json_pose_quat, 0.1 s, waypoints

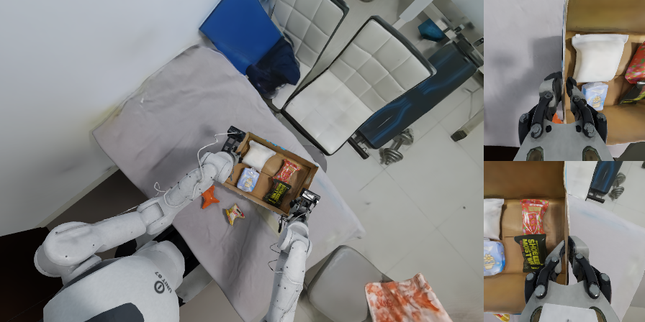R 646 -127 138, 62 28 -73, 40 -91 -1, 4. L 550 200 129, 41 8 -91, 40 -91 10, 5. Camera 498 86 1146, 5 7 -100, 78 -62 -1
{"right": {"position": [0.646, -0.127, 0.138], "rotation": [0.081, -0.911, -0.190, -0.356], "gripper": 0.004}, "left": {"position": [0.550, 0.200, 0.129], "rotation": [0.007, 0.954, 0.210, 0.213], "gripper": 0.005}}

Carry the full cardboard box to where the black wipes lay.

{"right": {"position": [0.643, -0.096, 0.135], "rotation": [0.075, -0.912, -0.194, -0.353], "gripper": 0.000}, "left": {"position": [0.547, 0.239, 0.131], "rotation": [0.004, 0.952, 0.216, 0.217], "gripper": 0.000}}
